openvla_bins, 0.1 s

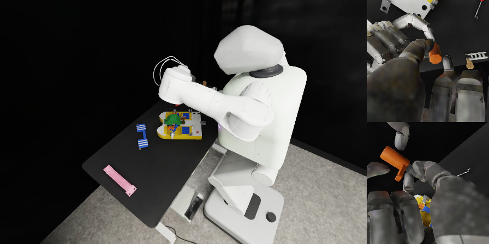R 61 -193 1149, -65 -66 37, 76 -57 30, 8, tips -40 -87 192, -40 -102 193, -24 -79 96, -4 -83 91, 16 -88 80. L 44 -217 1121, -2 58 82, 18 -80 57, 28, tips -44 76 197, -44 113 197, -25 76 100, -5 79 94, 14 83 85. Camera 935, 0 -67 -74

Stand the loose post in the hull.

128 128 128 128 128 128 0 128 128 128 128 128 128 128 128 128 128 128 128 128 128 128 129 128 128 128 128 128 71 128 128 128 128 128 128 128 128 128 128 128 128 128 128 128
